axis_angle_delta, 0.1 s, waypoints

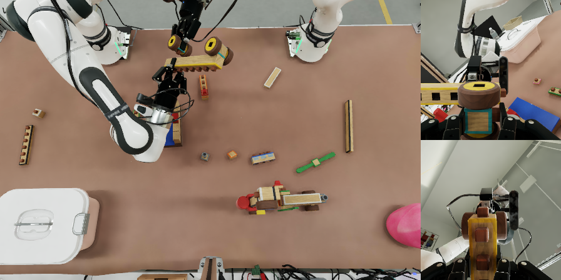R 315 -98 318, -90 31 31, 4 -63 78, 32. L 245 -97 320, 90 -31 -31, -44 -70 -57, 43. Camera 830 28 933, -35 -2 -94, 0 100 -2

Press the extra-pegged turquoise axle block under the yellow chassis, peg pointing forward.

right position: 0.0 0.0 0.0; rotation: -0.57 -0.25 -0.78 0.5; gripper: 0.0
left position: 0.6 -1.8 -0.6; rotation: -0.35 -0.93 0.06 1.6; gripper: 0.3
